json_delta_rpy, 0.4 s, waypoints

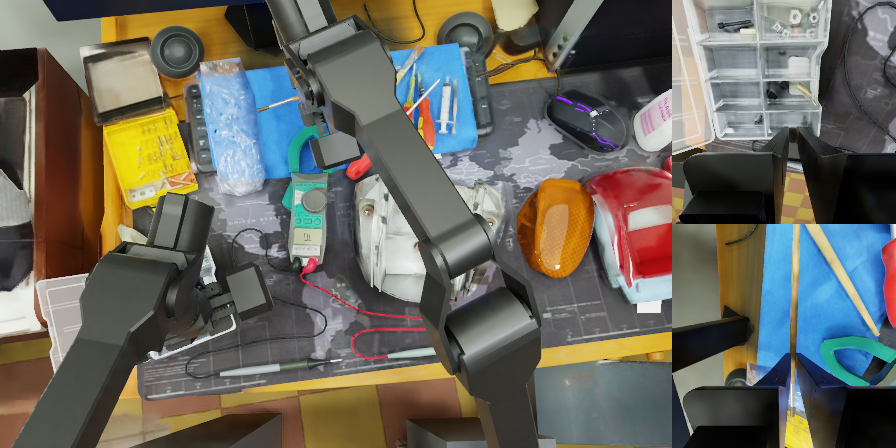R 513 19 102, 43 13 -89, -86 -26 -45, 3. L 225 164 45, -1 -1 -100, 34 -94 0, 6. Camera 152 1 752, 27 -1 -96, -3 -100 0

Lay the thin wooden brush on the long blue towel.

{"right": {"position": {"x": 12.1, "y": 3.2, "z": -22.1}, "rotation": {"roll": 0.0, "pitch": -0.1, "yaw": 0.2}, "grip": 0.00}, "left": {"position": {"x": 0.0, "y": -0.2, "z": -10.7}, "rotation": {"roll": 0.4, "pitch": 0.1, "yaw": -0.3}, "grip": 0.01}}
